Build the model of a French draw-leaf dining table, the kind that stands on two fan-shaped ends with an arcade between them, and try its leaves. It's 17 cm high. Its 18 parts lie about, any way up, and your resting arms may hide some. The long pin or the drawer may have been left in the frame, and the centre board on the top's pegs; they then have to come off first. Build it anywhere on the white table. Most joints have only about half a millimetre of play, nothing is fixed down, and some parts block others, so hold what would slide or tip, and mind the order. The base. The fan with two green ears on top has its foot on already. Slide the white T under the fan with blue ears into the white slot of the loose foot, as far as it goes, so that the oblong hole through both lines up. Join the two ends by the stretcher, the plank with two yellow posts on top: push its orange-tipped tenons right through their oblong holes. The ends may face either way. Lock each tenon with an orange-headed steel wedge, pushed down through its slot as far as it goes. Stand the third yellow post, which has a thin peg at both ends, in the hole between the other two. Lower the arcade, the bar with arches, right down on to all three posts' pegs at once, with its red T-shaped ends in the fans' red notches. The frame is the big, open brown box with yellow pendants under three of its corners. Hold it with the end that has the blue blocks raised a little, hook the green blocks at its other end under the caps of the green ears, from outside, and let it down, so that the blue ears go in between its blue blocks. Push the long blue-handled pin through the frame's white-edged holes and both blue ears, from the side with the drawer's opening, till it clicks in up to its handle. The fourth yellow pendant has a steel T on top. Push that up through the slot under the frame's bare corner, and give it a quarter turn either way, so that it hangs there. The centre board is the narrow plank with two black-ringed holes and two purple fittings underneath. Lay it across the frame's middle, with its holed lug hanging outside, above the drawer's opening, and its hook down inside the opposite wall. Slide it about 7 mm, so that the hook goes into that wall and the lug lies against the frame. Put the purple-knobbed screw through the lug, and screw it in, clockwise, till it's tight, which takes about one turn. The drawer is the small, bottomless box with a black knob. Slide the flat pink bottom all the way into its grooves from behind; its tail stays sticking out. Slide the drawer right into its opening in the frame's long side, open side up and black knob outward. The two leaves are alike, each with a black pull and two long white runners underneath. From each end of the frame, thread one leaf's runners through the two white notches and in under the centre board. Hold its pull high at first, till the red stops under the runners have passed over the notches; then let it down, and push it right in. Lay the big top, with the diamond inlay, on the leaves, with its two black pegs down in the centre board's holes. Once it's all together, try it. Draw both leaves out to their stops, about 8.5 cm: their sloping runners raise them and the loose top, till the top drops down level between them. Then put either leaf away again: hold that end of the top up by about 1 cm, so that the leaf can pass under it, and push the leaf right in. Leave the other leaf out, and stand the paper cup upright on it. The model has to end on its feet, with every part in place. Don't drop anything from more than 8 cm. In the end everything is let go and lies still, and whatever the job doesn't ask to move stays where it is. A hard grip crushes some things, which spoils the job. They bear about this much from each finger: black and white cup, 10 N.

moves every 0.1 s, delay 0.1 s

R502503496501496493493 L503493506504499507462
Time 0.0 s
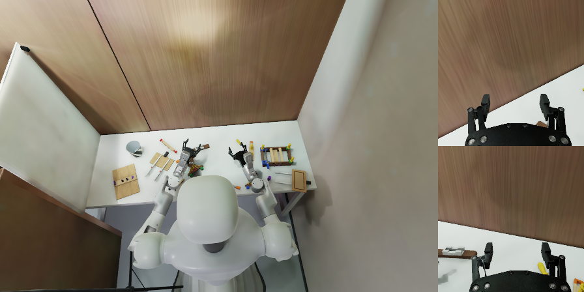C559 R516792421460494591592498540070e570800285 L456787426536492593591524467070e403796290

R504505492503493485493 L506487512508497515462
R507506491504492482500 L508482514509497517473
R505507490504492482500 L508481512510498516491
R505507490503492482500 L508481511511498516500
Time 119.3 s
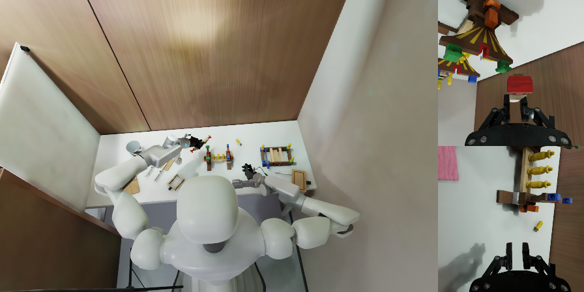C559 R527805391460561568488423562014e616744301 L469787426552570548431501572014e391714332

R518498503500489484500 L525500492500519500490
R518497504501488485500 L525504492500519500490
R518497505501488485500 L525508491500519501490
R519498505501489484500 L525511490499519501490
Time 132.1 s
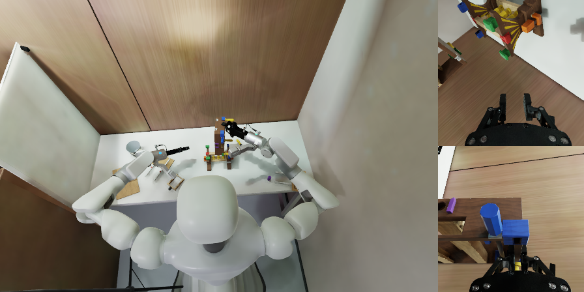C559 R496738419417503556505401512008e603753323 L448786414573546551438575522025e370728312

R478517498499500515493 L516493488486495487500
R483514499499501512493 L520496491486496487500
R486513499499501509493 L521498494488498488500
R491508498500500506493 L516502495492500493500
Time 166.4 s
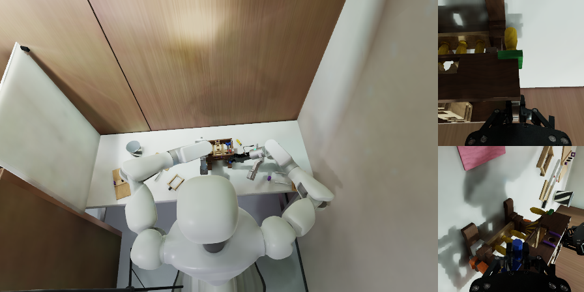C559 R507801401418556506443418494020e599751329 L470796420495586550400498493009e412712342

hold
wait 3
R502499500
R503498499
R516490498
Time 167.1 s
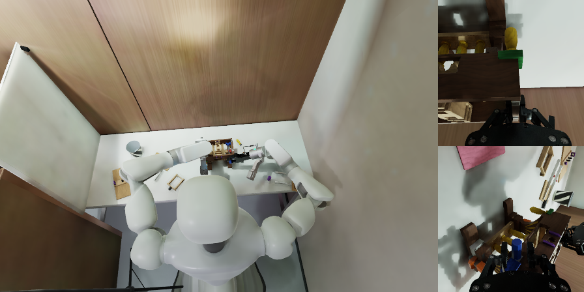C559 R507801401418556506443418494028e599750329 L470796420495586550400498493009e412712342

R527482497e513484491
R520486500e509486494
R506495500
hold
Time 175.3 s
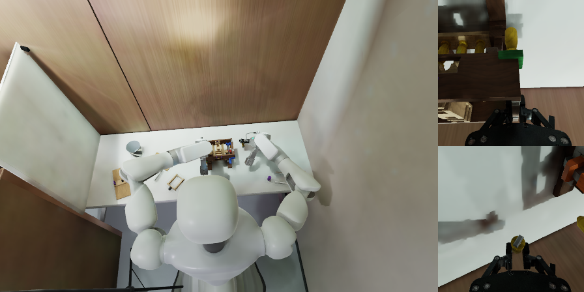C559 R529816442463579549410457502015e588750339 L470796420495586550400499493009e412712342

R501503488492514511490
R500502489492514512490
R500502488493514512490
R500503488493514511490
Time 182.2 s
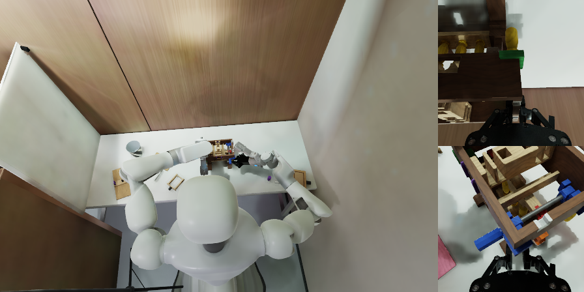C559 R513811406431565532541499591015e600767318 L470796419496586550400499494009e412712342

R500498503500483500490
R500498503500484500490
R500498503500487501490
R499498503500489501490
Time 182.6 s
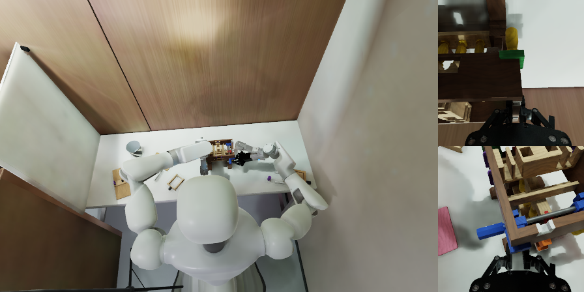C559 R513811406425565513517499599015e596764325 L470796419496586550400499494009e412712342

R500498503500494500490
R500498503
R499498502
R499498501
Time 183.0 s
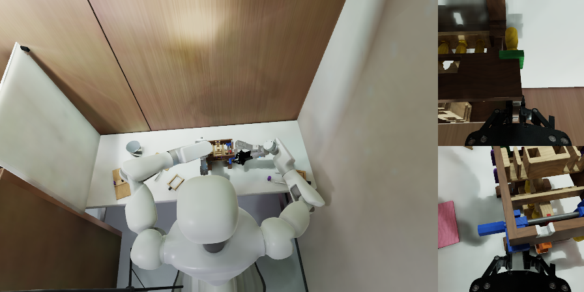C559 R513811407424565507509499600015e593763329 L470796419496586550400499494009e412712342

R499498501
R499498501
R499498501
R499498501
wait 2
R499499501500500501514
R499499501500500500512
R500499500500500500509
R502506497
R503507497
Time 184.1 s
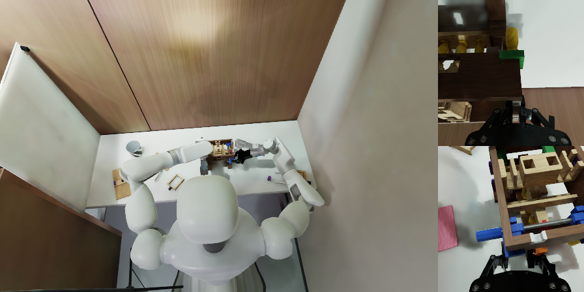C559 R512809408423564508509498600025e593763329 L470796419496586550400499494009e413712342

R503506498
R502503498
R501501499500508500500
R500501499500516500500
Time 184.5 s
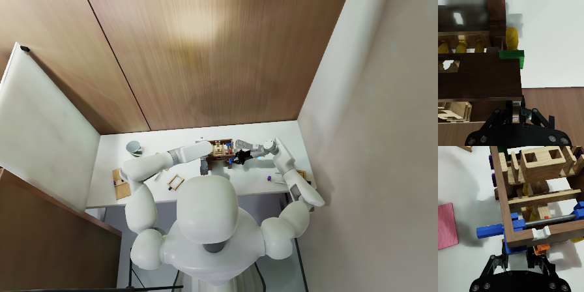C559 R513810408424565510512499599025e594763328 L470796419496586550400499494009e413712342

R499500497500518500500
R498499497500518500500
R499499497500518501500
R499500497500519501500
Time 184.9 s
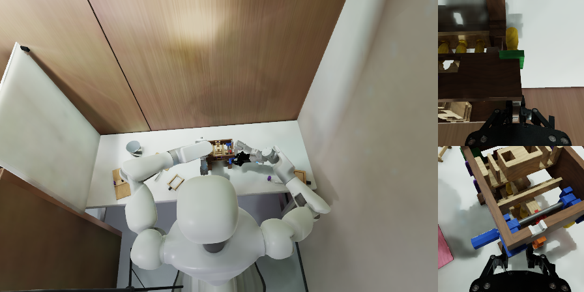C559 R513810408430565530538499592025e599766320 L470796419496586550400499494009e413712342

R499500497500519500500
R497499497500518501500
R497499498500517501500
R496500497500515501500
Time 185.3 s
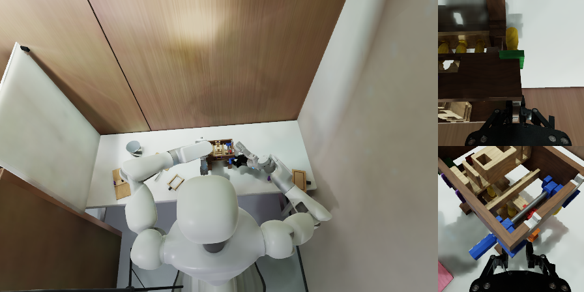C559 R514810408442565549563498578025e600771313 L470796419496586550400499494009e413712342

R496499498500513501500
R497499498500512501500
R497498498500507501474
R497499498499501501474
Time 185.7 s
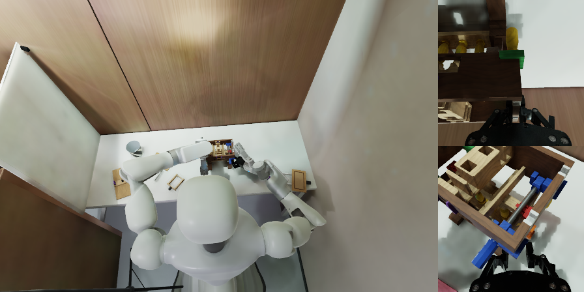C559 R513810407452565559576498565020e596778309 L470796419496586550400499494009e413712342

R499499500500500501486
R500499501500500501486
R500499500500500500486
R500499500500492500490
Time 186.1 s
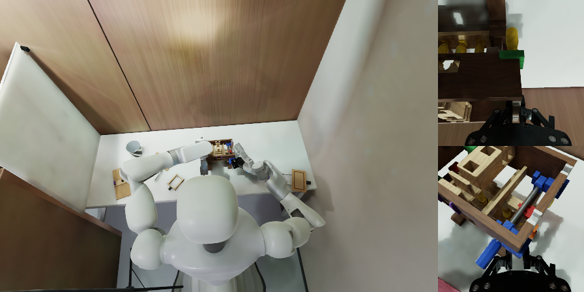C559 R513810407451565559577499564015e596778309 L470796419496586550400499494009e413712342

R500499501500484500490
R502499502500481500490
R502499502501481500490
R502499502501481499490
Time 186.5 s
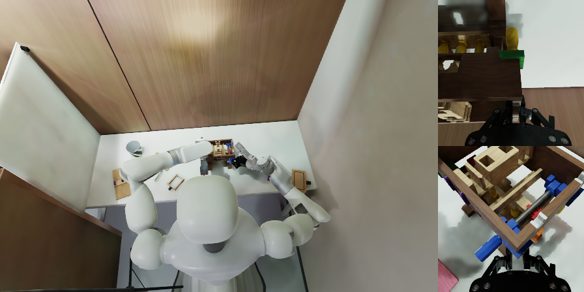C559 R513810407439564546560500580015e600771313 L470796419496586550400499494009e413712342

R502500502500481499490
R501499502500481500490
R501499503500482500490
R501499503500483499490
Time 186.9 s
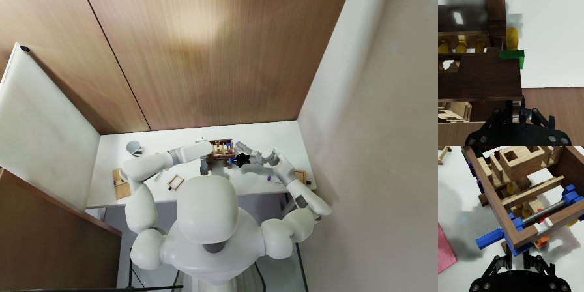C559 R513810406428564526534500594015e599765320 L470796419496586550400499494009e413712342

R501499503500484499490
R501499503500486500490
R501499503501488500490
R501499503501494500490
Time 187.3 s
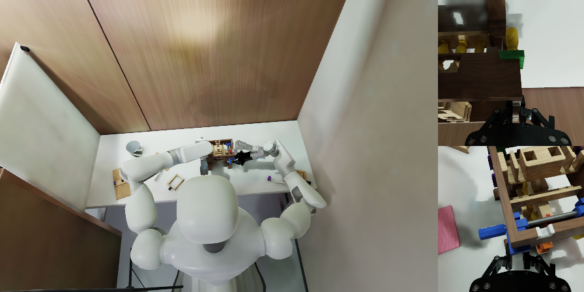C559 R513810406424564509512500599015e595763327 L470796419496586550400499494009e413712342

R501499503
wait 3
R500500501
R500500500
R500500500500500500514
R500500500500500500514
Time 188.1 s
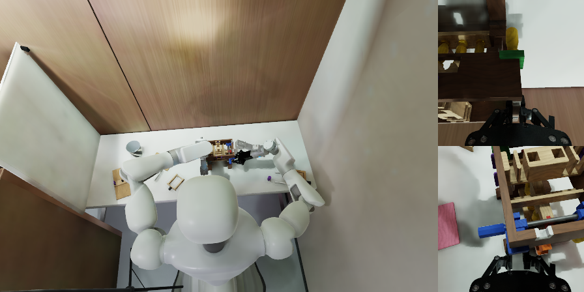C559 R513810407424564507508499600015e593763329 L470796419496586550400499494009e413712342

R500500500500500500511
hold
hold
hold
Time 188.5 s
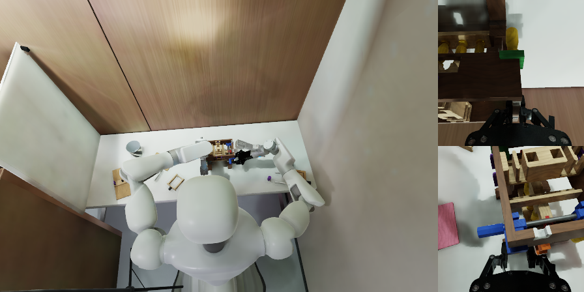C559 R513810407424564507509499600027e593762329 L470796419496586550400499494009e413712342

hold
R501499499
R502498499
R512490498
R521482496e514483495
R515486499e511486497
R505496500
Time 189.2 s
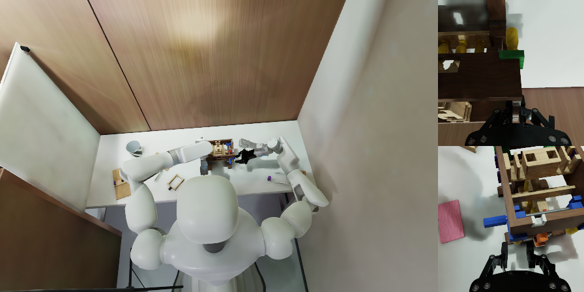C559 R518806406424564507509499600027e596759328 L470796419496586550400499494009e413712342

hold
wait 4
L499495501
L499490501
L495491511
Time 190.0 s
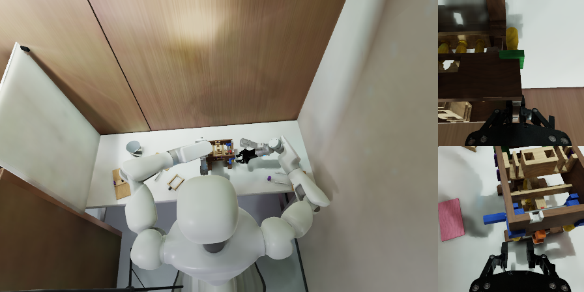C559 R519805406424564507509499600027e597758327 L470796419495587549400498494009e413712342

L493492522
L489493530502500500493
L489493532
L489494531
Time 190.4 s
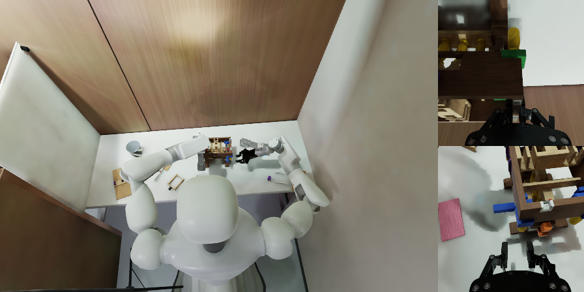C559 R519805406424564507509499600027e597758327 L466796426496587548400498495008e413712342

L491494527502500500493
L493494522
L494494519
L494495516
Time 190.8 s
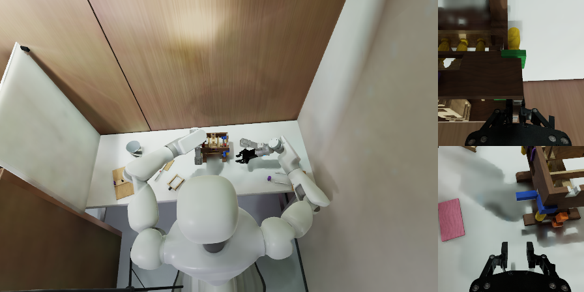C559 R519805406424564507509499600027e597758327 L463796434496587548400498496008e416715344

L495495514
L496495513
L498494509
L499497507
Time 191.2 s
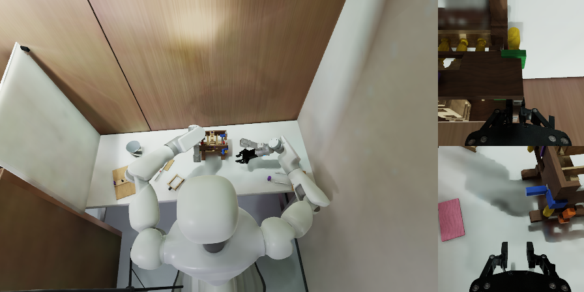C559 R519805406424564507509499600027e597758327 L461796437496587549400498496008e417716344

L499500506
L499502505
L500503504
L500502503e497506501
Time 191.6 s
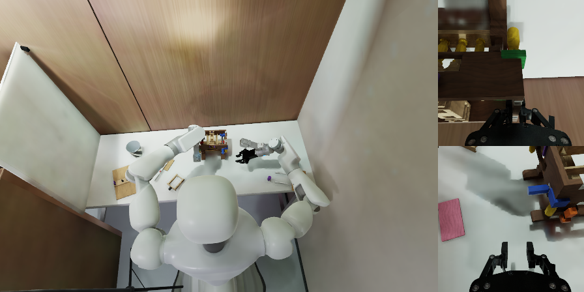C559 R519805406424564507509499600027e597758327 L461796438496587549400498495009e417717344

L500501502e497505500
hold
hold
hold
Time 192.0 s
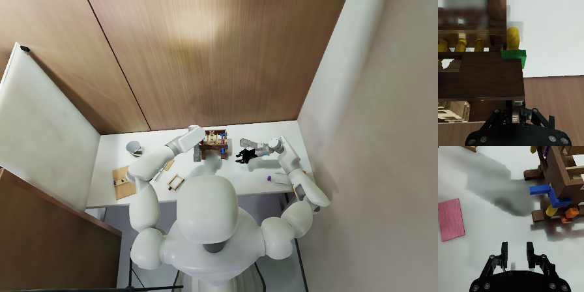C559 R519805406424564507509499600027e597758327 L461796439496587550400498495009e417718345

L500501501501500499516
L500501501501500499516
L500500501500500500513
L501496503
L501497502
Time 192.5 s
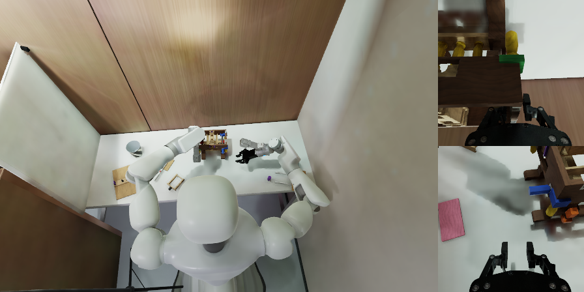C559 R519805406424564507509499600027e597758327 L460798439496587550400498495023e417718345

L501497501
L501498501
L500496500
L500495498
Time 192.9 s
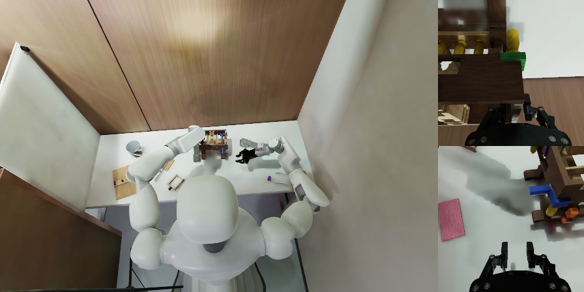C559 R519805406424564507509499600027e597758327 L461797439496587550400498496023e417718344

L500483491
L500472484
L500478490
L500492498
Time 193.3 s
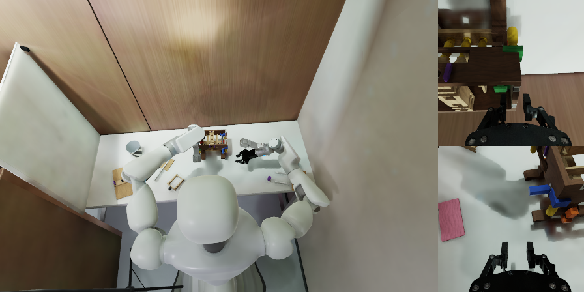C559 R519805406424564507509499600027e597758327 L461790435496587550400498496023e414714343

hold
hold
L482486493498506502527
L465471485495511504527
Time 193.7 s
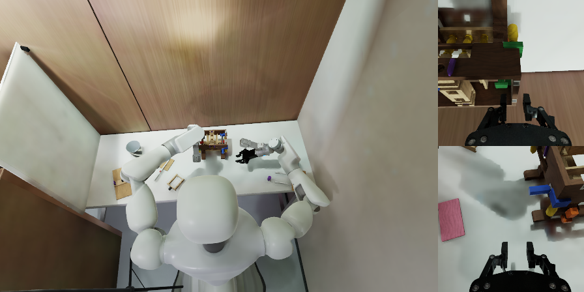C559 R519805406424564507509499600027e597758327 L460789434497587549400498498027e412712342

L452464485495512504518
L453467483496513503500
L457480484496512503500
L464489486496510503500
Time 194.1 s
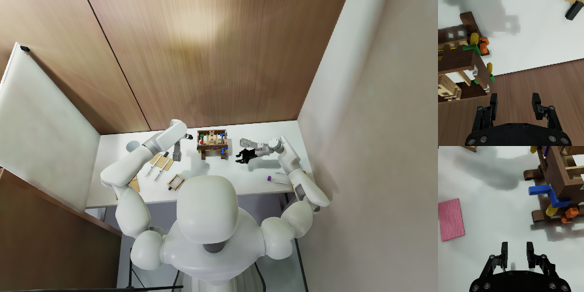C559 R519805406424564507509499600027e597758327 L443777426501590543402493517049e398705334

L468494486496510502500
L479495492498506501500
L478502491497506501500
L473506487496510502500
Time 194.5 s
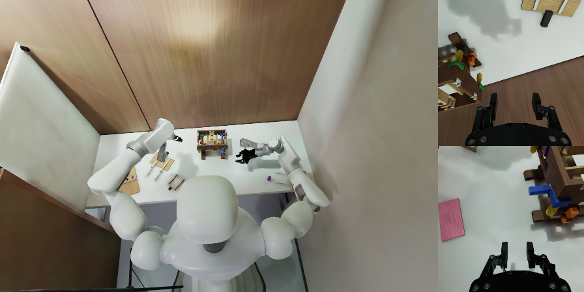C559 R519805406424564507509499600027e597758327 L432774421503592539405491530049e390705328

L466510485495509502500e482502486
L480508489496506501500e492493490
L476505490497506502500
L470506488497508503500
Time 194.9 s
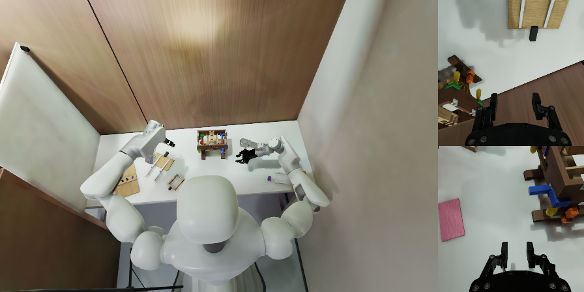C559 R519805406424564507509499600027e597758327 L421777416505594533410490542049e384706324

L465509485496508503500e489494486
L478506489497506502500
L476505490497506502500
L472507488496509502500
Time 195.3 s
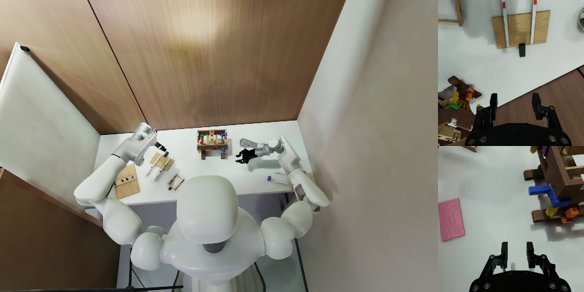C559 R519805406424564507509499600027e597758327 L411780411506596528416489553049e381704319

L465508486495509503500e496490489
L475504491497506502500e497494493
L475504491498505502500
L471507488497508502500
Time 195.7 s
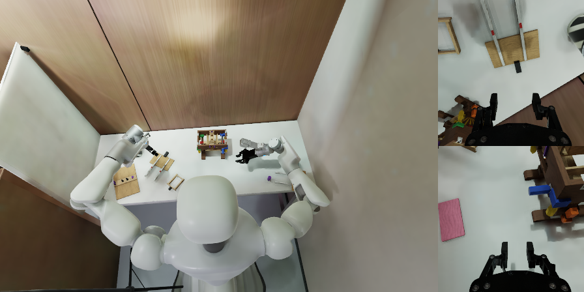C559 R519805406424564507509499600027e597758327 L400782406506597522423490563049e379702316

L465508486496509503500
L475505491497506502500e491508494
L475506491497505502500e489513494
L473511488496508501500
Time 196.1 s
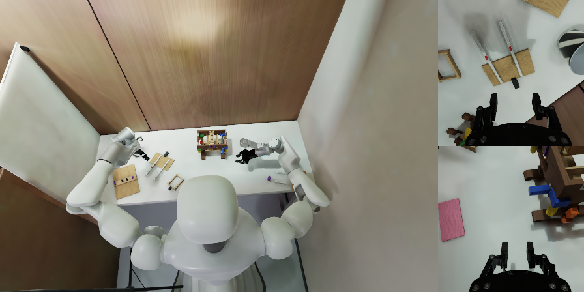C559 R519805406424564507509499600027e597758327 L390784402504598517431490572049e377702313

L468512487496509502500
L477508491497505502500
L479511492498504501500e493510496
L475518490497507502500e492513497
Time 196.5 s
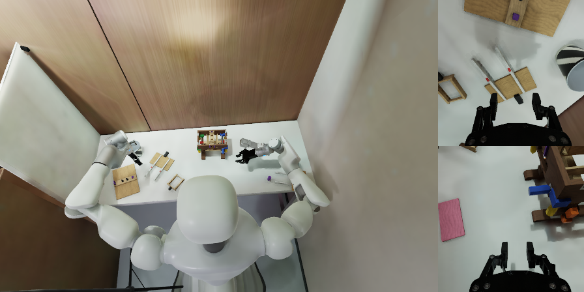C559 R519805406424564507509499600027e597758327 L379789397504599512441493580049e374705311

L471524487496507502500
L481516491497505501500
L482518491497504501500
L479524490497506502500
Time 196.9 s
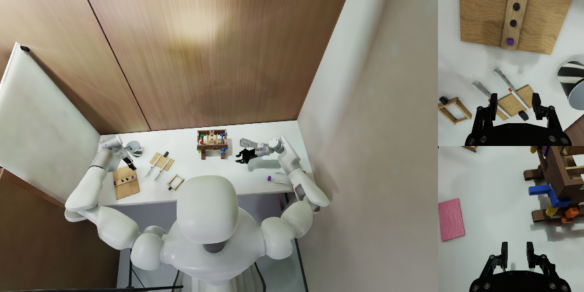C559 R519805406424564507509499600027e597758327 L370796393503600508449495586049e372709310

L475530488496506502500
L482521492498503501500
L484519493498503501500
L484519493498504501500
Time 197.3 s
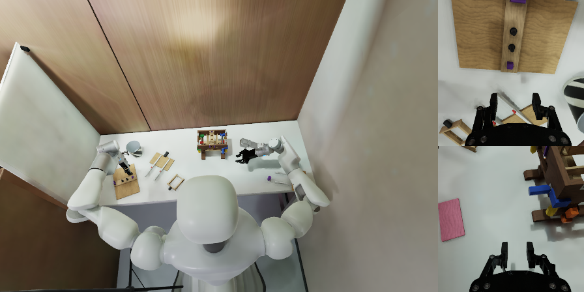C559 R519805406424564507509499600027e597758327 L363804389502600504456497590049e372712311

L484520492497503502500
L488516494498503502500
L490513495499503501500
L494508497
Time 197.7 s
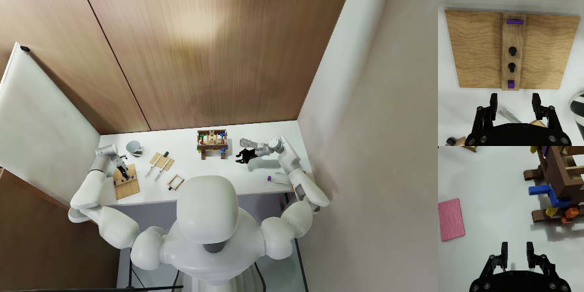C559 R519805406424564507509499600027e597758327 L358811387500600502461499592049e372715312

L494507497
L494507497499501501500
L493508497
L494508497499501501500
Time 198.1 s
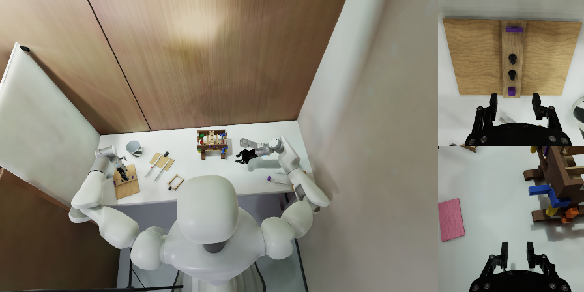C559 R519805406424564507509499600027e597758327 L356813386500600501462499593049e371716312

L495507498
L495507498499502501500
L496505498
L498503499
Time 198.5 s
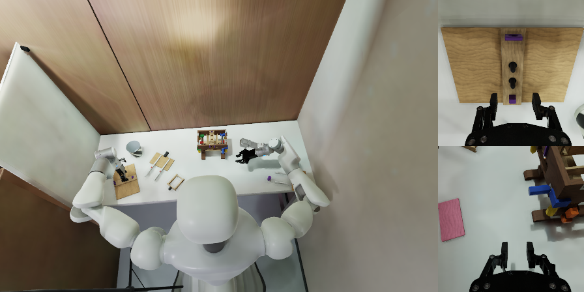C559 R519805406424564507509499600027e597758327 L354816385499600500464500593049e372717313

hold
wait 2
L500513499
L502525499
L502526498
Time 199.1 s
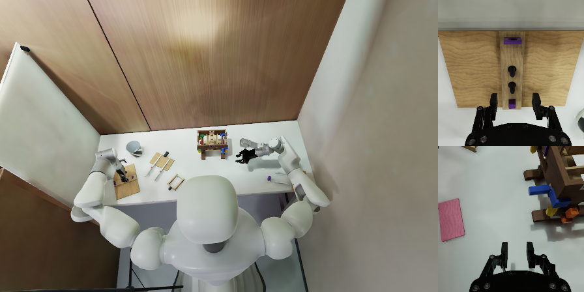C559 R519805406424564507509499600027e597758327 L354819385499600500464499593049e372719314

L501520499
L500512499
L501507499
L501502501500500499460
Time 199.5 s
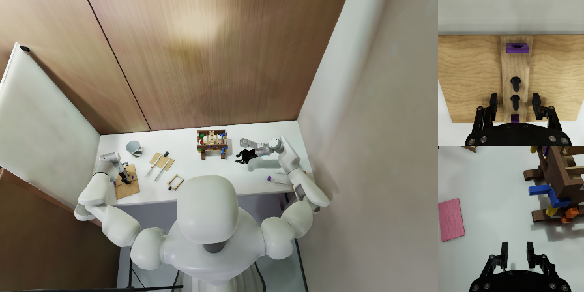C559 R519805406424564507509499600027e597758327 L354826384499600500465500594049e373722316

L501501501500500499460
L501500500500500499462e498504498
L501500500500500500467
L500500499500499500467
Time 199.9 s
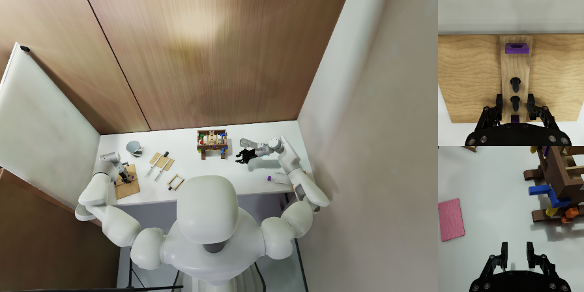C559 R519805406424564507509499600027e597758327 L355827385500600500465500594034e372723316

L500500499500499500467
L500498500
L500495500
L500488500
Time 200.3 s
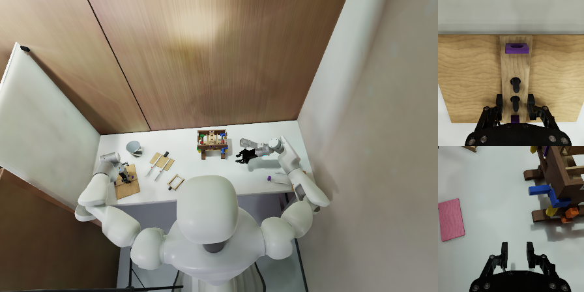C559 R519805406424564507509499600027e597758327 L355827385500600500464500593034e372723315

L499483500
L499482501
L499483501
L499483501
